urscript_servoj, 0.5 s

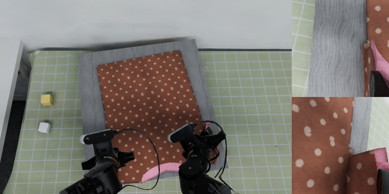R joints 56 91 -51 -64 62 55, 316 -161 177, 70 -33 -64, 30 -68 67, 12. L joints -52 79 -53 29 60 -82, 240 138 179, 43 9 -90, 23 -97 1, 11. Camera 91 23 1005, 38 1 -93, 3 -100 0
servoj([0.9691, 1.5961, -0.8869, -1.1101, 1.0888, 0.9613]) # right
rq_move(226) # right
servoj([-0.9147, 1.3770, -0.9310, 0.5128, 1.0410, -1.4322]) # left
rq_move(226) # left

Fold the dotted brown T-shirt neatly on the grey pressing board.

servoj([0.9705, 1.6132, -0.8892, -1.1029, 1.1128, 0.9621]) # right
rq_move(255) # right
servoj([-0.9191, 1.3814, -0.9290, 0.5189, 1.0660, -1.4371]) # left
rq_move(255) # left
